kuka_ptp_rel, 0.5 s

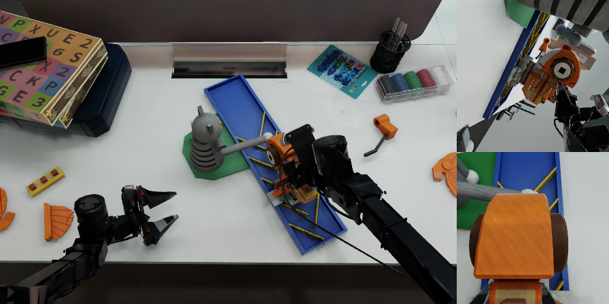R joints 22 88 64 -19 -4 -5, 399 -135 140, 62 33 -71, 46 -89 0, 31. L joints -2 85 24 33 56 -90, 308 150 94, 46 -84 -27, 50 -1 87, 66. Camera 5 1 938, 47 2 -88, 0 -100 -2

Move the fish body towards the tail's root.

R: PTP_REL {A1 0.12, A2 0.12, A3 -0.65, A4 0.71, A5 0.08, A6 0.06}
R: GRIP(0.0)
L: GRIP(65.3)
